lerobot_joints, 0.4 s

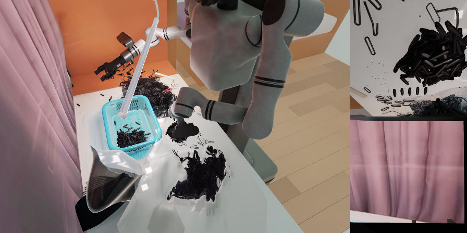R joints -12 118 -70 -72 -76 -46 80, 417 -338 132, 92 23 -30, 24 -97 0, 62. L joints -19 -111 130 89 116 61 -297, 178 -40 40, -11 -63 -77, 99 -17 0, 5. Camera 432 568 707, -29 -63 -72, -91 41 1
{"right_j1.pos": -12.3, "right_j2.pos": 118.1, "right_j3.pos": -70.3, "right_j4.pos": -71.8, "right_j5.pos": -75.7, "right_j6.pos": -45.6, "right_j7.pos": 80.2, "right_grip.pos": 100, "left_j1.pos": -18.9, "left_j2.pos": -110.8, "left_j3.pos": 130.5, "left_j4.pos": 88.6, "left_j5.pos": 116.0, "left_j6.pos": 60.9, "left_j7.pos": -297.0, "left_grip.pos": 7}

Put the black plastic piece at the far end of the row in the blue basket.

{"right_j1.pos": -12.3, "right_j2.pos": 118.1, "right_j3.pos": -70.3, "right_j4.pos": -71.8, "right_j5.pos": -75.7, "right_j6.pos": -45.6, "right_j7.pos": 80.2, "right_grip.pos": 100, "left_j1.pos": -23.2, "left_j2.pos": -108.8, "left_j3.pos": 126.2, "left_j4.pos": 92.6, "left_j5.pos": 114.6, "left_j6.pos": 64.4, "left_j7.pos": -302.6, "left_grip.pos": 0}
